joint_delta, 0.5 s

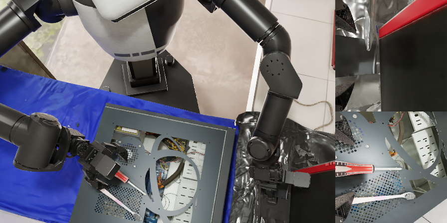R joints -87 -56 85 -113 -107 62 -24, 447 -139 218, 30 30 -91, 71 -71 0, 92. L joints 98 144 57 -60 169 -19 53, 575 439 38, 21 46 -86, 91 -41 0, 92. Camera 579 4 1202, -31 5 -95, 18 98 0

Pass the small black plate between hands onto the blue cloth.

R500500500500500500500501 L539532506565512516475500
